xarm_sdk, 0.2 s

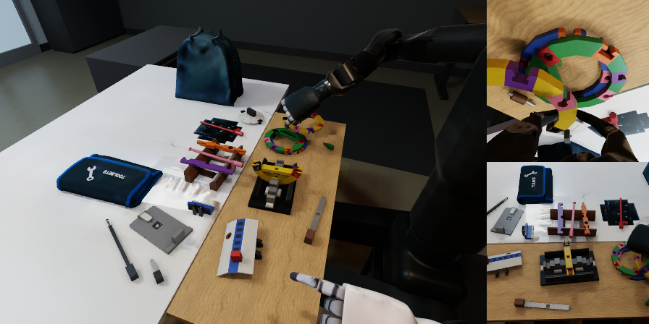R 457 -187 71, 44 -27 -86, 53 85 0, 18, tips 9 93 176, 9 132 187, -6 89 119, -24 94 123, -44 99 121. L 297 364 148, 79 -36 -49, 61 39 69, 63, tips -14 88 177, -13 171 180, 3 103 116, 23 104 115, 41 111 118. Camera 312 608 570, 28 -72 -63, -93 -36 0
right.set_servo_cartesian([457.4, -187.3, 70.6, -179.7, 30.9, 148.5])
right.set_gripper_position(182)
right.move_thumb(9.4, 92.9, 175.7)
right.move_index(9.5, 132.0, 186.9)
right.move_middle(-5.8, 89.2, 118.7)
right.move_ring(-24.1, 94.1, 123.3)
right.move_little(-43.8, 98.6, 121.4)
left.set_servo_cartesian([296.7, 364.2, 148.2, 125.5, 31.8, 86.3])
left.set_gripper_position(611)
left.move_thumb(-14.2, 88.0, 176.9)
left.move_index(-12.9, 171.0, 179.6)
left.move_middle(3.4, 103.4, 116.2)
left.move_ring(22.6, 103.8, 115.3)
left.move_little(40.6, 111.5, 117.8)

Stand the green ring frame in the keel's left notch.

right.set_servo_cartesian([437.9, -222.7, 59.9, -179.9, 29.7, 138.7])
right.set_gripper_position(0)
right.move_index(9.5, 131.9, 186.9)
left.set_servo_cartesian([296.6, 364.4, 148.3, 125.4, 31.8, 86.3])
left.set_gripper_position(643)
left.move_thumb(-14.1, 88.9, 176.9)
left.move_index(-12.8, 170.1, 179.7)
